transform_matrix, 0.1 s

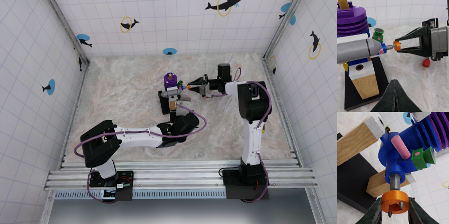R 445 -78 113, 3 99 -12, 51 9 85, 27. L 289 -35 179, 95 -14 -29, -15 -99 1, 0. Camera -174 2 945, 49 4 -87, 0 -100 -4
right matrix: -0.859 0.511 0.028 0.445 0.087 0.091 0.992 -0.078 0.504 0.855 -0.122 0.113; gripper: 0.027
left matrix: 0.290 -0.147 0.946 0.289 -0.035 -0.989 -0.143 -0.035 0.956 0.009 -0.292 0.179; gripper: 0.000

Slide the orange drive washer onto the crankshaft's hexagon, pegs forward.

right matrix: -0.862 0.506 0.028 0.445 0.083 0.086 0.993 -0.073 0.500 0.858 -0.116 0.115; gripper: 0.020
